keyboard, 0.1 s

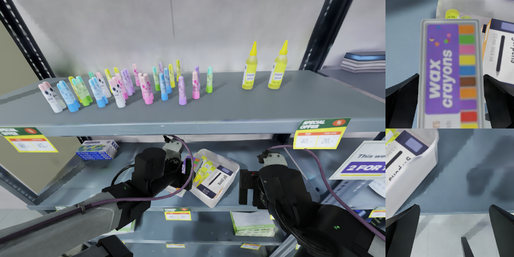R 190 443 285, 2 49 87, 100 2 -4, 87. L -45 435 358, 47 36 80, 87 -9 -48, 74. Camera 557, -2 57 82, 100 3 0

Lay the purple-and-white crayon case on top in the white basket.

R> d7 f3 L> d15 s2 e2 x13
